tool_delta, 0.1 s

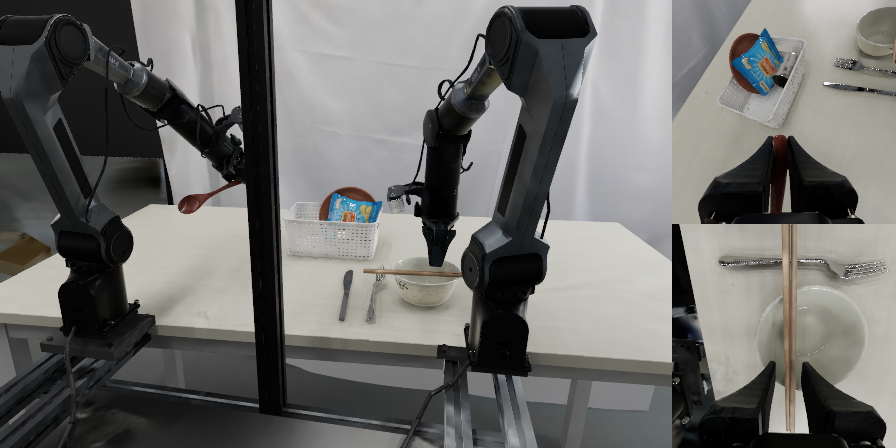R 174 316 783, 0 100 2, 16 -2 99, 24. L -168 217 952, 60 72 35, 22 27 -94, 11. Camera 413, 0 31 95, 100 0 0

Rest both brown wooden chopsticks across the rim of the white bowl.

R481498481493502525501 L500500500500500500489
